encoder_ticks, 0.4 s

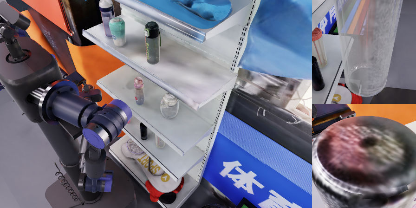R joints 86 -103 -121 -101 12 37 -25, 239 152 580, 48 80 -37, 86 -51 0, 65. L joints 112 78 -86 -109 -83 60 84, 233 213 497, 13 -94 -31, -99 -13 1, 90. Camera -194 -886 1601, 47 47 -75, 71 -71 0
3026,877,670,900,2183,2467,1759,65,3320,2934,1067,804,1101,2727,3004,90

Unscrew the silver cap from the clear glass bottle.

3040,887,656,897,2170,2472,1792,24,3302,2953,1097,815,1133,2712,2990,90
